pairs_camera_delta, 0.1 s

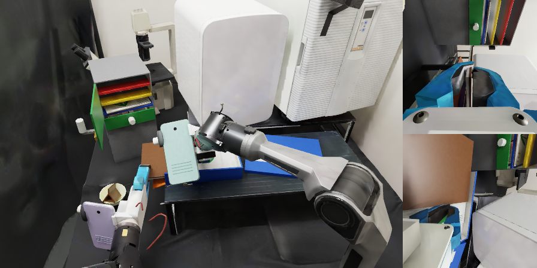R -5 49 862, -18 14 97, -20 -97 11, 0. L -158 103 810, -7 -57 82, -2 -82 -58, 5. Camera 744, -1 -79 -61

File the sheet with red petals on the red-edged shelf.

R: position x=+9 y=-13 z=-12 rotation rx=+0.1 ry=-0.8 rz=-0.6 grip=+40 | L: grip=-5
